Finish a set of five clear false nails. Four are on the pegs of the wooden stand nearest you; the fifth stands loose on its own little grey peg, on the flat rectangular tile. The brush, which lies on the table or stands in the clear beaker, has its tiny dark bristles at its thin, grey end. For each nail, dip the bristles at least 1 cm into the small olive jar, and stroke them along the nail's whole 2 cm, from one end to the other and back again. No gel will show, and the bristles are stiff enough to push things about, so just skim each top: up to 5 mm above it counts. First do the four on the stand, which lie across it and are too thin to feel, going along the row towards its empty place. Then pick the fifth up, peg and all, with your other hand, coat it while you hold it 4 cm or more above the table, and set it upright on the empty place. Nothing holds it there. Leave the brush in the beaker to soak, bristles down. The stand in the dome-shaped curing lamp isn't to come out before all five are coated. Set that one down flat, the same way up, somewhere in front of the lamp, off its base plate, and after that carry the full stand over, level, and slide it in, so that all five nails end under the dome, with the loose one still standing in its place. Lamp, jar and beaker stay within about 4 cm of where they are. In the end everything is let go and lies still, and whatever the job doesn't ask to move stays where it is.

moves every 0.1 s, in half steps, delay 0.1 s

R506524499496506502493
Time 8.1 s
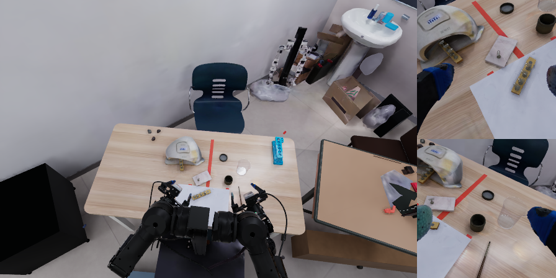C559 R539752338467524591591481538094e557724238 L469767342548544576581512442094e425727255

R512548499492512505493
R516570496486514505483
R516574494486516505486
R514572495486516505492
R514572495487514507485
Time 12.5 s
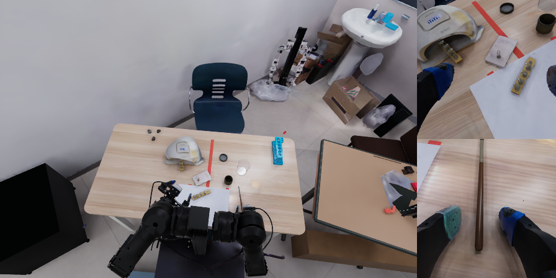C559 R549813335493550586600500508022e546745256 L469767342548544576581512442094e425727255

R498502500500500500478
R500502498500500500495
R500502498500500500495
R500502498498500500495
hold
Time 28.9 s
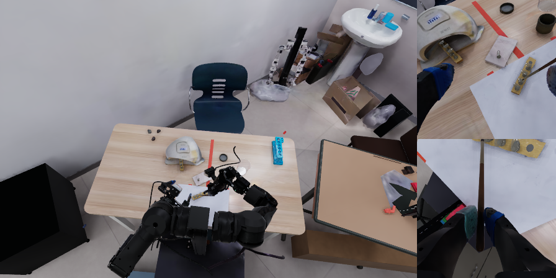C559 R503786337464592483573539555006e562735310 L469767342548544576581512442094e425727255

R505500489e514488503
R503500492502498500495e512488503
R502498502506500499495
R497496506508500499495
R493500507510500501495
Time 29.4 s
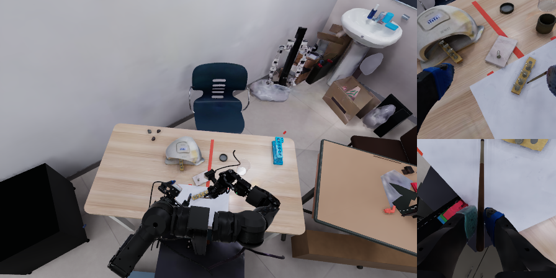C559 R504786335465593485573537558006e565734309 L469767342548544576581512442094e425727255

R491502507512500501495
R491502507514500501495
R490504503512500501495
R490504505512500503495
R492504505512500501495
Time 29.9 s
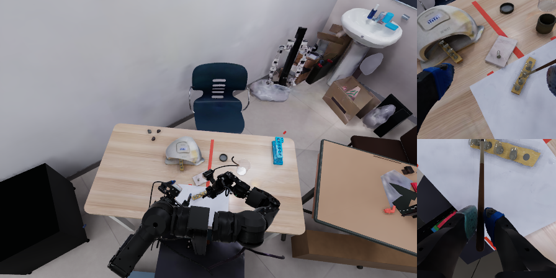C559 R501787338464593497573530562006e565734309 L469767342548544576581512442094e425727255

R494504503508500501495
R494502501504500502495
R495476515
R495450527
R522456538500502502496
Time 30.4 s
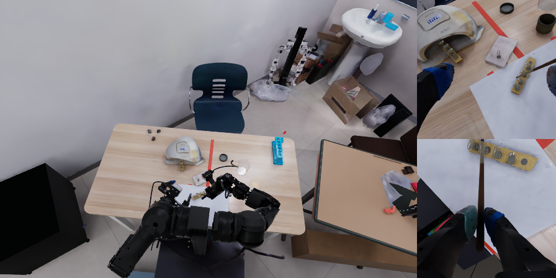C559 R501784340465594499573528562006e565734309 L469767342548544576581512442094e425727255

R546476540498504500495
R572496537495506494495
R547498528498504496495
R547494530498504496495
R555492531494504499495
